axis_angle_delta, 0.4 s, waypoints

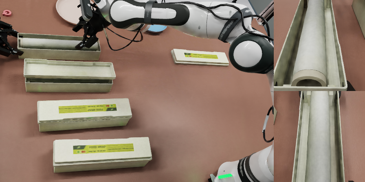R 603 48 89, -4 56 -83, 100 7 0, 88. L 602 250 32, 5 -86 -50, -100 -5 0, 81. Camera -113 183 892, 48 -36 -80, -17 -93 32

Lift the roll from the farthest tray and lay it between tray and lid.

right position: 0.5 2.6 0.0; rotation: 0.10 0.22 -0.97 1.4; gripper: 8.9
left position: 0.0 0.0 0.0; rotation: -0.41 0.70 0.58 0.1; gripper: 4.0
